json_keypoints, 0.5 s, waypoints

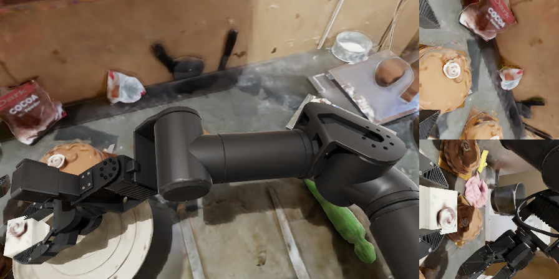R 320 336 235, -12 87 -47, 99 14 1, 57. L 477 447 218, 75 -31 -58, -37 -93 1, 108. Camera 148 30 709, 57 -9 -82, -16 -99 0
{"right": {"points": [334.5, 231.8, 291.8, 281.6, 330.9, 234.8, 357.7, 342.0, 235.2]}, "left": {"points": [387.0, 483.4, 288.5, 453.8, 387.2, 219.3, 500.7, 506.3, 217.4]}}

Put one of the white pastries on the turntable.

{"right": {"points": [333.0, 237.8, 275.6, 279.6, 336.9, 218.8, 355.9, 348.0, 218.9]}}
